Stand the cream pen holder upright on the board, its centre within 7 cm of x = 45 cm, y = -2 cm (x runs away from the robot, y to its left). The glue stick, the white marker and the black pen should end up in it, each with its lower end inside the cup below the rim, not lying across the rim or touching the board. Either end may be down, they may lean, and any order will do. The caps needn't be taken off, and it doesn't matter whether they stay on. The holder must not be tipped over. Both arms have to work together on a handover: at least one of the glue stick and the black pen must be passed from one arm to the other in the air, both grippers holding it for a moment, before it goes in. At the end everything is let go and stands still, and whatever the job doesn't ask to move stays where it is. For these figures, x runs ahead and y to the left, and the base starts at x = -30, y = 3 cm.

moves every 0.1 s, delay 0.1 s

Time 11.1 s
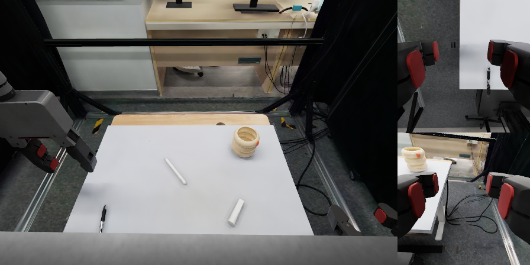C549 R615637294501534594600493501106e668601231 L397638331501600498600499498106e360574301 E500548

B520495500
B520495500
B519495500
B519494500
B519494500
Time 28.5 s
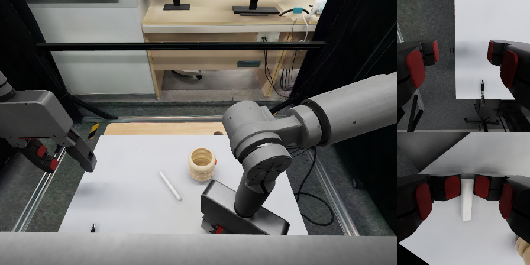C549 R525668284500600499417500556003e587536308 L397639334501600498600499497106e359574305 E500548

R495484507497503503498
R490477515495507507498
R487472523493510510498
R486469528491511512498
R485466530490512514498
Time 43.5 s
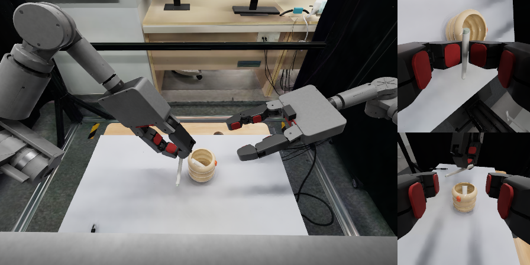C549 R534621349407534485484501599106e643576299 L490633342552585490574450456002e396581315 E500548

L521474501520521488498
L521475500520521488498
L521476500520520488498
L521478500520519488498
L521481499521519488498
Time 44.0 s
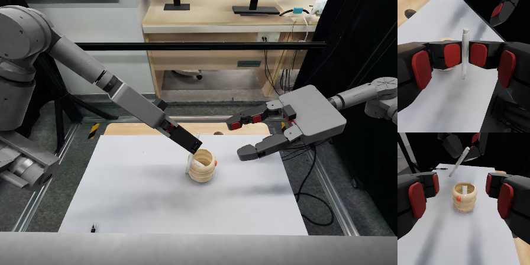C549 R534621349407534485484501599106e643576299 L501620342567574497538461416002e393587313 E500548

L520484499521518488498
L519491500520516489498
L518496500520515490498
L515501500517513491498
L513503501515510493498
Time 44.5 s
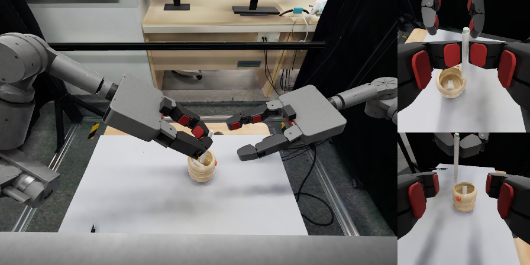C549 R534621349407534485484501599106e643576299 L511614341580560498504492400002e391597308 E500548

L507502500508505496498
hold
hold
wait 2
L499502500
L497504500499500501498
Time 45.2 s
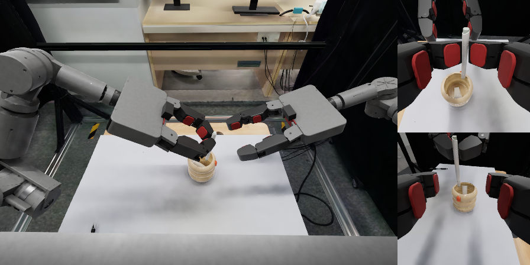C549 R534621349407534485484501599106e643576299 L514615342583556499498502400002e390602305 E500548

L496513500
L496519500499499500498
L495527500
L495532500
L496532500
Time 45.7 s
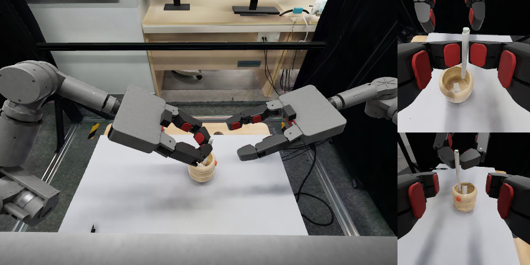C549 R534621349407534485484501599106e643576299 L511624342583556499499500400002e389606301 E500548

L496530500
L497522500
L497515500
L499508500
L500504500
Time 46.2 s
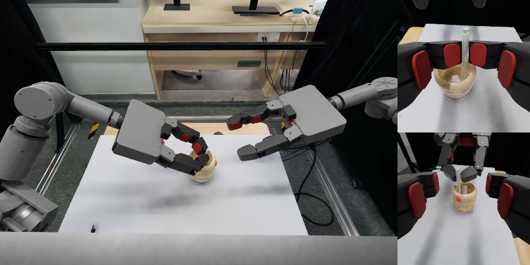C549 R534621349407534485484501599106e643576299 L510635342583556499499500400002e387612295 E500548

hold
hold
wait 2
L498499500500500500514
L495497500500500500514
L494494500500500500535
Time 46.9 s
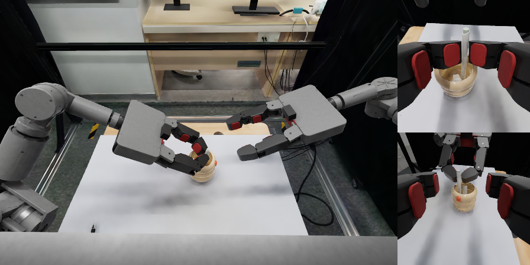C549 R534621349407534485484501599106e643576299 L509636342583556499499500400013e386612295 E500548

L493492500500500500517
L491490499500500500526
L490487500500500500527
L486484500500500500532
L482481500500500500525
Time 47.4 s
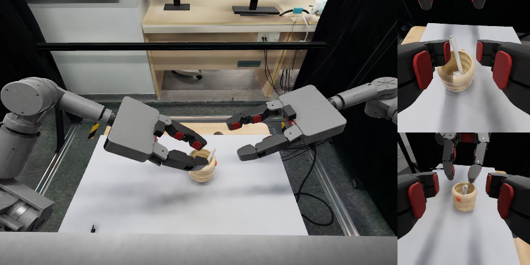C549 R534621349407534485484501599106e643576299 L505631342583556499499500400070e384610296 E500548

L475493491501507502516
L471506483502513503505
L465511476503517504509
L461512473504520504513
L460512472504521504508
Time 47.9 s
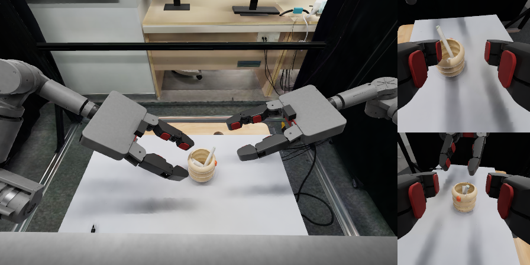C549 R534621349407534485484501599106e643576299 L490632335579560485479504402098e377603300 E500548

L459513472503520504512
L459513472503520504500
L459513472504520505500
L460513472504521505500
L460513473503521504500
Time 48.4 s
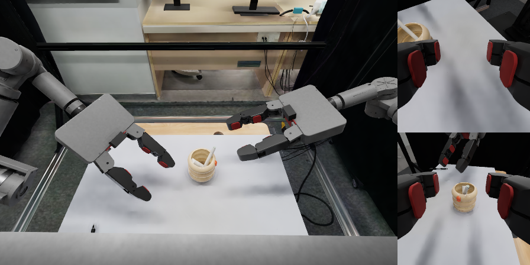C549 R534621349407534485484501599106e643576299 L468639321564568463445507417106e374594304 E500548

L459513473503520504500
L459514472504520505500
L459514472504520505500
L459514472504520504500
L459514473503521504500
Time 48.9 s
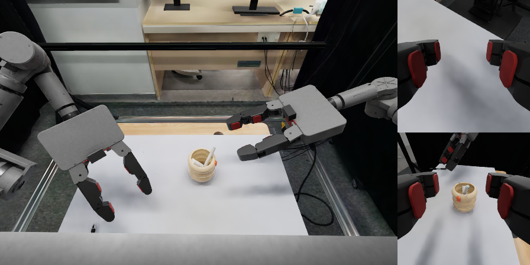C549 R534621349407534485484501599106e643576299 L448646306542575448418507444106e374590307 E500548

L459514473503521505500e491493500
L463512475503518504500e486492498
L466511477503516504500
L471510480503514503500
L475508483502512503500
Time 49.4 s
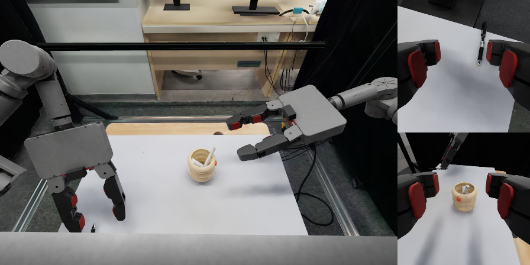C549 R534621349407534485484501599106e643576299 L428652295517581444403503474106e370587307 E500548

L482506488501509502500e488490499
L488504492501506501500e487486500
L495501496
hold
hold
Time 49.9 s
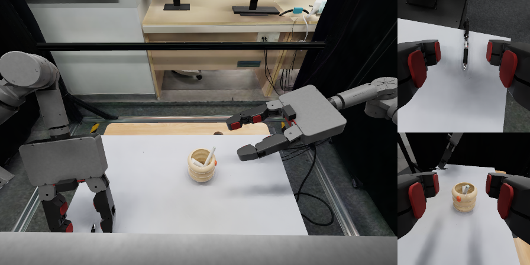C549 R534621349407534485484501599106e643576299 L421655289508582444401501486106e366586305 E500548

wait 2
L499505499
L498510498
L497514498
L497517498e493502496
L498514498e494499497
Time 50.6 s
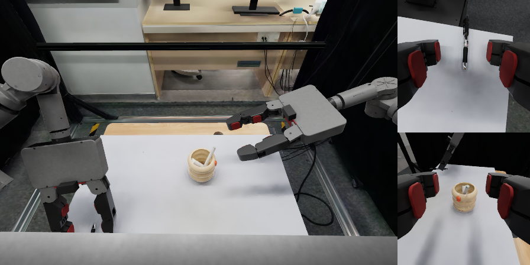C549 R534621349407534485484501599106e643576299 L421659289509582444401501486106e366587304 E500548

L499510499
L500505500
L500502500
hold
hold
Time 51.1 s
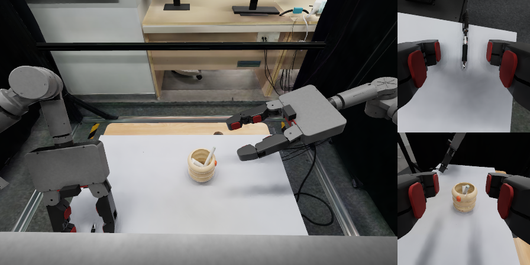C549 R534621349407534485484501599106e643576299 L420662289509582444401501486106e364587304 E500548

hold
L500501500
L500502500
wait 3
L500499500
L500498501
hold
hold
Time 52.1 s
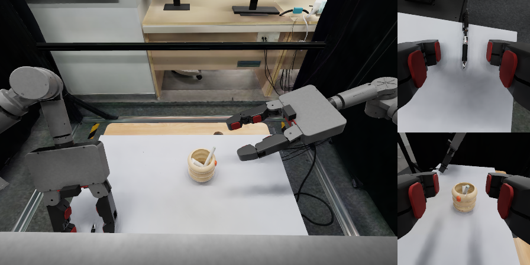C549 R534621349407534485484501599106e643576299 L420663289509582444401501487106e364587304 E500548

hold
L500500500500500500480
L500500500500500500480
L500502500500500500488
L500502500500500500477
L500502500500500500487
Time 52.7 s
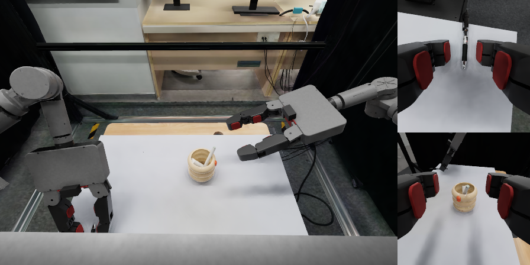C549 R534621349407534485484501599106e643576299 L420663289509582444401501486058e364587304 E500548

L500502500
L500502500500500500479
L500502500500500500490
L500502500500500500506
L500502500500501500486
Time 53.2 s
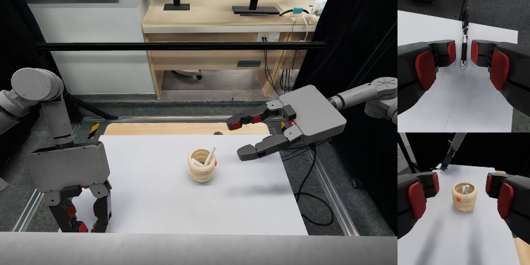C549 R534621349407534485484501599106e643576299 L420664289509582444401501486027e364588303 E500548

L500503500500501500496
L499503500
L500503500
L500503500
L500502500
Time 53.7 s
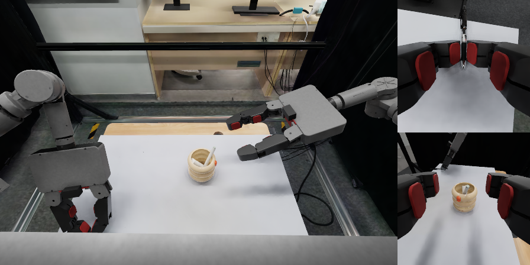C549 R534621349407534485484501599106e643576299 L420665289508583444401501487012e364588303 E500548

L498507497
L499505499500500500496
L498505497499500500488
hold
L497503498
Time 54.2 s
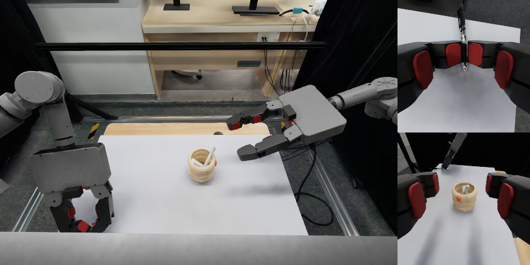C549 R534621349407534485484501599106e643576299 L420665289509582444401501486002e364589303 E500548

L499502499
L500503500
L500503500
L500503500
L500502500
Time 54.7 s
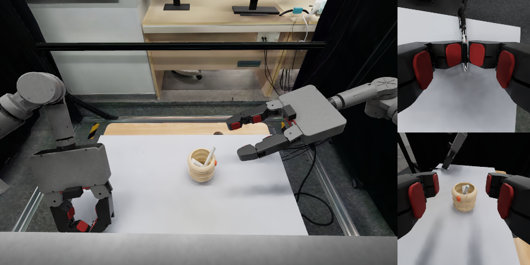C549 R534621349407534485484501599106e643576299 L420666289509582444401501486002e364589303 E500548

hold
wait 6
R494496495503498497500 L500497501
R488494490505496493500 L500493501
R483491486507495490500 L511486504498493497498
R481490485508494488500 L522481507496487493498
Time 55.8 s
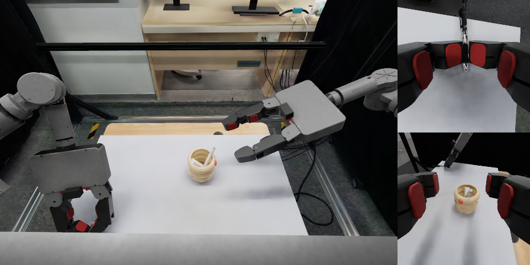C549 R529618345410540483479496598106e644571299 L420665289510582443401502485002e364589302 E500548

R480490482509494487500 L532481513495481490498
R478489481510495487500 L537481516495478488498
R479489481511496488500 L541482520494476487498
R480490482512497489500 L543482521492476486498
R483492484510497490500 L545483524491476485498
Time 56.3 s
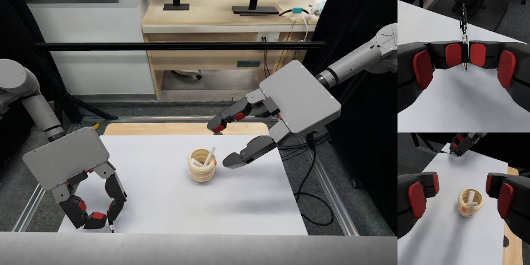C549 R519612336423562484469486594106e644557301 L438655297546571446415517450002e357590297 E500548

R485493487509498492500 L546483526491475485498
R492496493505499496500 L546483527490476485498
R498499498 L546484527489476484498
L545484528489477484498
L545484528488478484498
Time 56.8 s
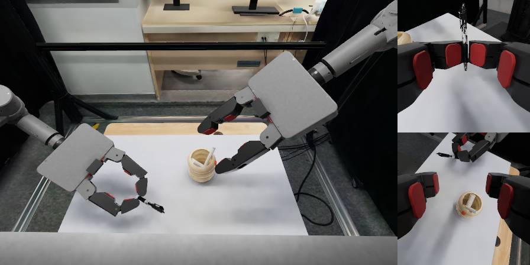C549 R514609331430570488465480591106e642548302 L462646311583544465452523416002e354602284 E500548

L543485528488478484498e513538465
L542485527488479484498e518540461
L539486525488481484498
L536487524489482484498
L530489521490484487498
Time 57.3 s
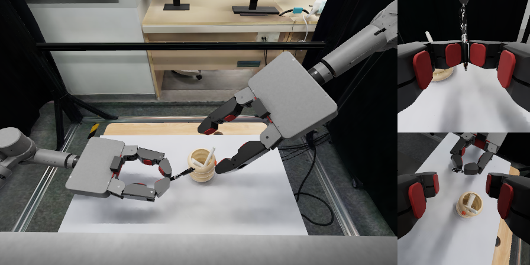C549 R514609331430570488465480591106e642548302 L484639325599513493492511401002e360619267 E500548

L525490518491487489498
L514495509496493494498
L504499502499498498498
hold
hold
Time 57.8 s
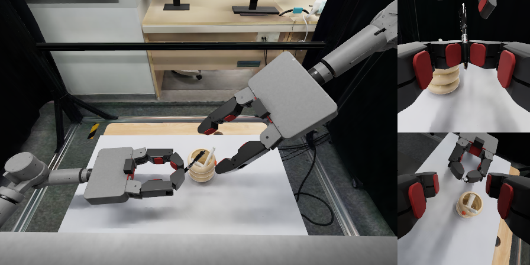C549 R514609331430570488465480591106e642548302 L492636330600500507507500400002e366627256 E500548

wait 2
R497502500492509498484
R493505500483517497484
R489510499479521496489
R485514498478522496471
R483515498485516497490
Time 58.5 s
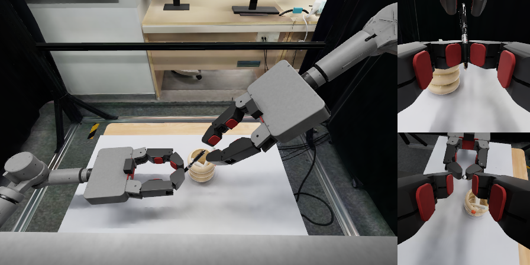C549 R511613331430571489489505599059e641548302 L492636330600500507507501400002e366627256 E500548

R484516497491509498475
R488512498496504499483
R491508498499501500509
R495504500500500500493
R499501499500500500492
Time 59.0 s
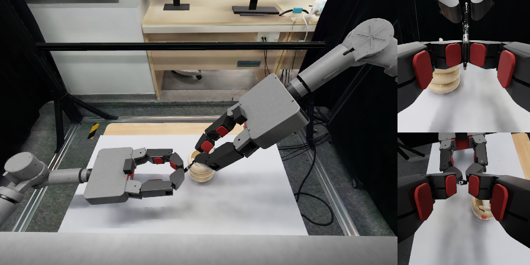C549 R504618330430571489501517599015e637548304 L492636330600500507507500400002e366627256 E500548

R500500499500500500508
hold
R500500501500500500508
hold
R500500500500500500508
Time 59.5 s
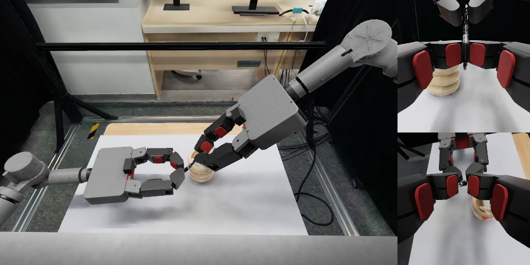C549 R504619330430571489501516599012e637549304 L492635330600499507507501400002e366627256 E500548

R500500500500500500508
R500500500500500500508
R496504499500500500496
R492508499
R492509499
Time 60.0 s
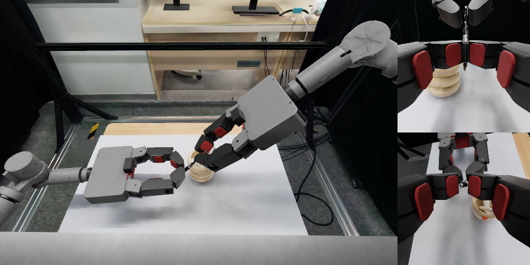C549 R503620330430571489501517599004e637549305 L493634330600499507507501400002e366627256 E500548

R494507499
R497503499
hold
hold
hold
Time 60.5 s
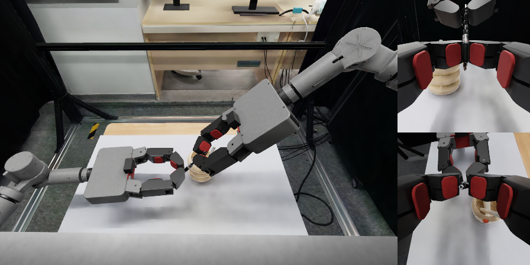C549 R501622330430571489501516599002e635550305 L492635330600500507507501400002e366627256 E500548

L498499500500500500519
L496500500500500500519
L493500500500500500540
L492500499500500500528
L489500499500500500540
L486500498500500500527
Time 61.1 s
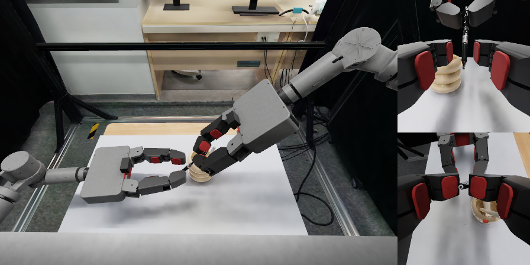C549 R501622330430571489501516599002e635549306 L489635331600500507507501400063e365626256 E500548

R502494507500501496498 L480500498500500500535
R503487513500501492498 L476500498500500500525
R505482518502502489498 L474496498500500500509
R506481519502503487498 L472492497
R508486521503504485498 L471488497
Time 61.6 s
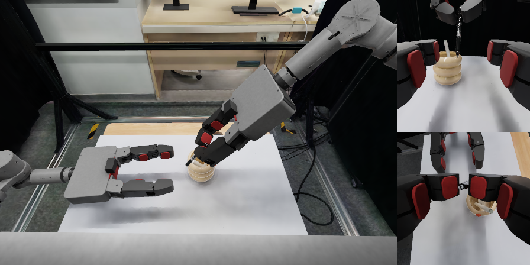C549 R503617336439579491506515599002e625541307 L478634330600500507507502400106e360623254 E500548

R509491522504505483498 L471487497
R510497521504505483498 L472486498
R510500520504506483498 L474486498
R510503517504506485498 L478488497e494495497
R508505514504505487498 L481489497e496497497
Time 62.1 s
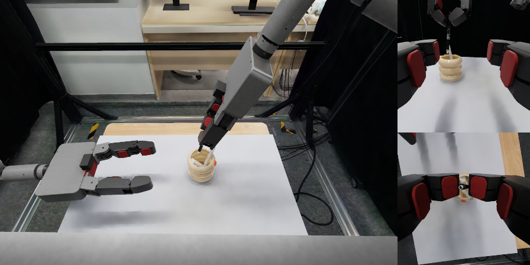C549 R508614347464593501519506598002e602526306 L464627329600500507507502400106e353619253 E500548

R504503508502502493498 L490494498
R501502501 L497499500
hold
hold
hold
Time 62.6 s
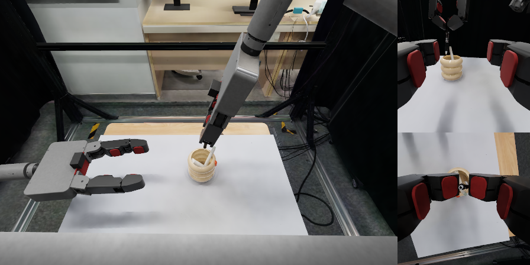C549 R509616350473596505523501597002e592524305 L459625329600500508508502400106e352618252 E500548

hold
R500502500500502500498
R500504500
R499514500500503500498
R498522500
R498529500
R497533501
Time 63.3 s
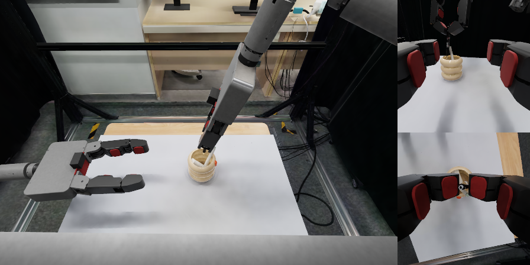C549 R509622349473596505526502597002e594526306 L459625329600500508508502400106e352618252 E500548

R497534501
R497532501
R498524500
R499517500
R499510500
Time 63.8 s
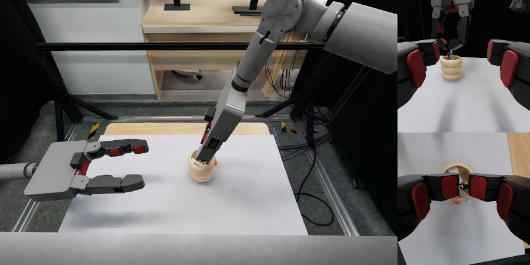C549 R507637349473596505526502597002e596533309 L459625329600500508508502400106e352618252 E500548

R500505500
hold
hold
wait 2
R500497500500500501514
R501494500500500501514
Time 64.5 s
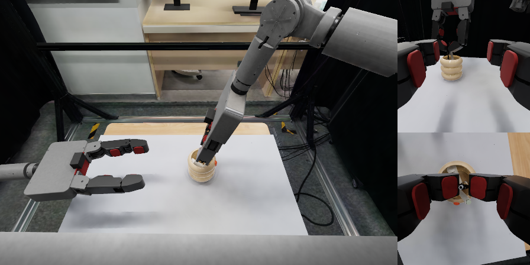C549 R508639349473596505526502597002e596534309 L459625329600500508508502400106e352618252 E500548

R502491500500501500535
R502489499500500500528
R503485499500500500526
R503482499499500500537
R505477499500500500531
